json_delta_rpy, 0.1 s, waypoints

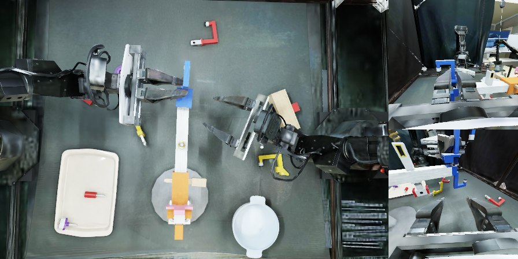R 76 -75 118, 38 91 -18, 92 -39 1, 57. L 108 -4 228, -7 -97 22, -100 8 1, 9. Camera -3 -2 699, 7 -5 -100, 0 -100 5

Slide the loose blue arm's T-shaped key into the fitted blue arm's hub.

{"right": {"position": {"x": -0.6, "y": 0.0, "z": 0.0}, "rotation": {"roll": 0.1, "pitch": -0.1, "yaw": 0.1}, "grip": 0.85}, "left": {"position": {"x": 4.5, "y": -0.1, "z": -4.9}, "rotation": {"roll": -0.3, "pitch": -0.2, "yaw": 0.6}, "grip": 0.00}}
